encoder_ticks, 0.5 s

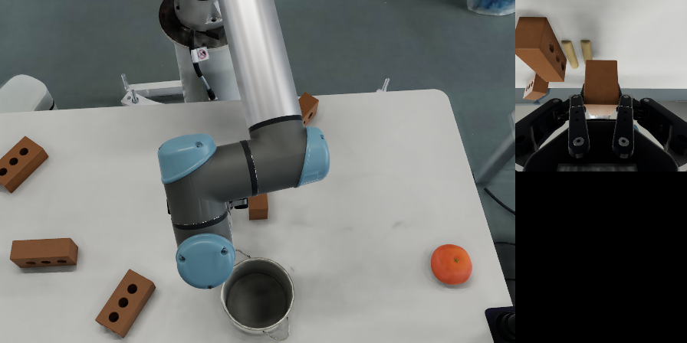R joints 128 -130 -70 -113 97 7, 481 248 98, -62 -33 -71, 48 -88 0, 38. Camera 842 485 973, -43 -17 -88, -40 92 2
3505,564,1247,762,3154,2126,38

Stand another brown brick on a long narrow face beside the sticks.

3500,561,1246,762,3149,2123,0
